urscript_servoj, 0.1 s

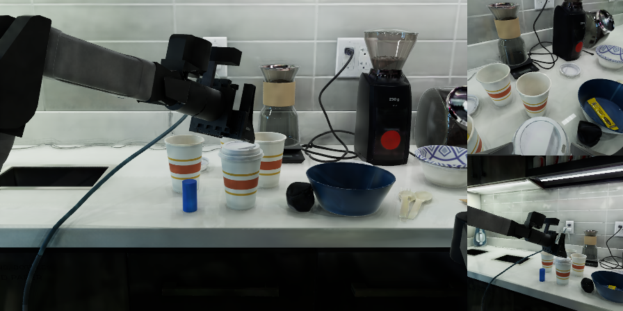R joints 1 115 97 -2 0 0, 596 9 151, 94 1 -34, 1 -100 0, 73. Camera -123 -501 374, 78 56 -28, 58 -81 0
servoj([0.0172, 2.0015, 1.6862, -0.0339, 0.0074, 0.0003])
rq_move(5)

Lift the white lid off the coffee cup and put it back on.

servoj([0.0178, 2.0133, 1.7002, -0.0665, 0.0001, -0.0030])
